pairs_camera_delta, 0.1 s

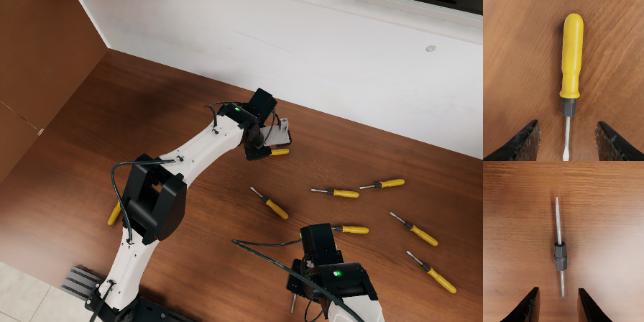R 150 288 621, -1 42 91, 94 32 -14, 25. L 64 -38 796, 32 22 92, 17 94 -28, 39. Camera 771, 0 -41 -91

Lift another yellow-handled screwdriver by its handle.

R: position x=+0 y=+0 z=+0 rotation rx=+0.0 ry=+0.0 rz=-0.1 grip=+1 | L: position x=+15 y=-4 z=-8 rotation rx=+0.8 ry=+2.4 rz=+2.1 grip=+1
